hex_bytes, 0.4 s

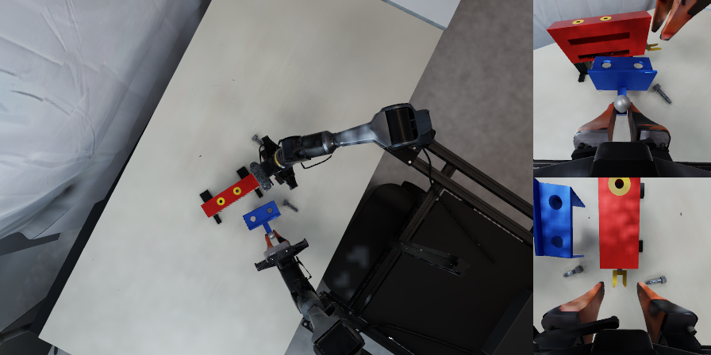R 11 1374 90, -23 96 -13, -52 -1 85, 51. L 10 1414 -114, -40 61 69, 89 9 44, 16. Camera 1469, 0 100 4, 100 0 0

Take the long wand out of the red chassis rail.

8087F88048008098087F27756FA92A82E79370DFFF
